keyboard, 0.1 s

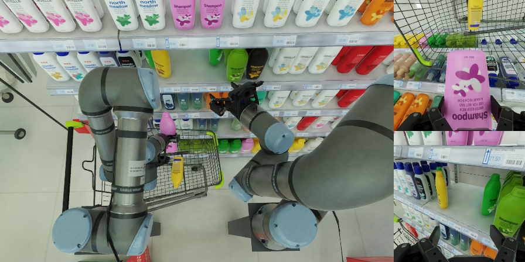R 75 766 460, -47 43 77, 86 0 52, 88. L -153 1138 426, 18 82 54, -98 17 7, 76. Camera 948, -1 93 37, 100 1 0

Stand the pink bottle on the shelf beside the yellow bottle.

L> x39
